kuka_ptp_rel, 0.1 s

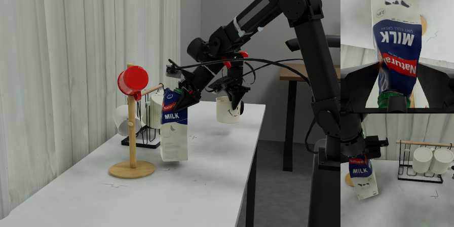R joints 10 109 71 -51 0 -30, 331 -203 115, 0 0 -100, -65 76 0, 4. L joints -26 110 74 -23 -33 -40, 446 144 180, 61 27 -75, -41 91 0, 52. Camera 75 1302 465, 31 -92 -24, -95 -32 0

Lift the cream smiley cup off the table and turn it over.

R: GRIP(0.0)
L: GRIP(44.7)
